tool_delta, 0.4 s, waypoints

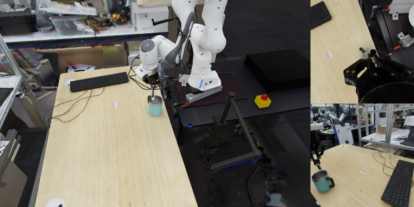R -8 838 982, 8 96 28, 98 -3 -18, 16. Camera 1050, 0 71 70, 100 0 0

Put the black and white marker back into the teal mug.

R522514500502509506484
